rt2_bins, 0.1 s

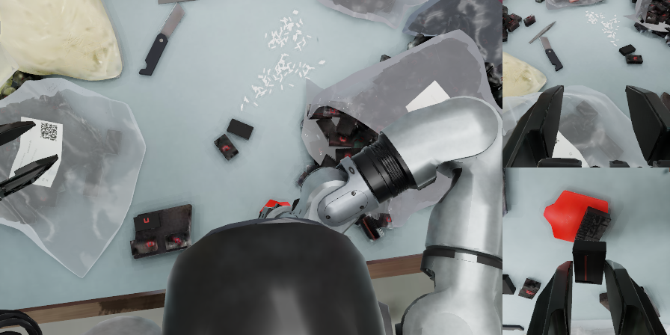R 131 -10 57, 16 17 -97, -87 48 -6, 22. L 249 272 160, 47 -79 -39, -85 -52 2, 48. Camera 109 18 698, 16 -1 -99, -9 -100 0

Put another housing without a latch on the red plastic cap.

0 128 128 128 128 128 128 226 128 128 128 128 128 128 102
